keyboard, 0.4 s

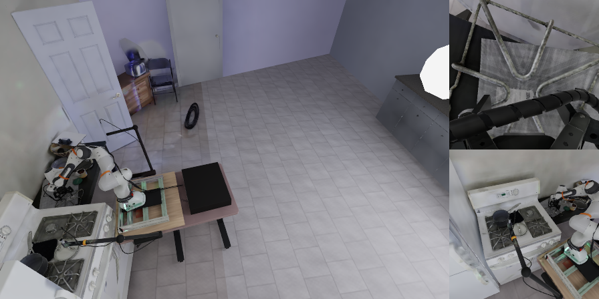R -1487 1886 1269, 7 99 -14, -86 -1 -51, 89. Camera 1767, 0 70 71, 100 0 0

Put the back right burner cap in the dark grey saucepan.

> a1 r8 w1 x1
